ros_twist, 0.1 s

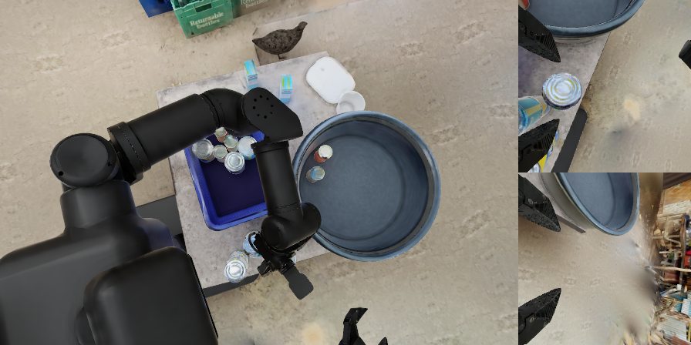R 482 -348 205, 78 19 -59, 25 -97 1, 95. L 272 -102 177, 12 -32 -94, -94 -34 -1, 95. Camera 239 81 1113, 4 11 -99, 95 -30 1

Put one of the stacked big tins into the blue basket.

right_twist: {linear: {x: 0.000, y: 0.000, z: 0.000}, angular: {x: 0.00, y: 0.00, z: 0.00}}
right_gripper: {position: 0.095}
left_twist: {linear: {x: 0.000, y: 0.000, z: 0.000}, angular: {x: 0.00, y: 0.00, z: 0.00}}
left_gripper: {position: 0.094}
